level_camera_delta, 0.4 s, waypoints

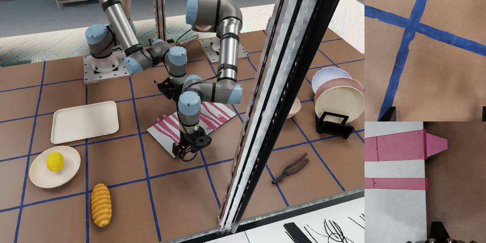R -18 902 903, 0 100 0, -62 0 78, 0. L 26 916 635, 0 100 0, -84 0 -54, 88. Camera 918, 0 75 67, 100 0 0

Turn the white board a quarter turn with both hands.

R541500521500545500501 L432499523500546500499
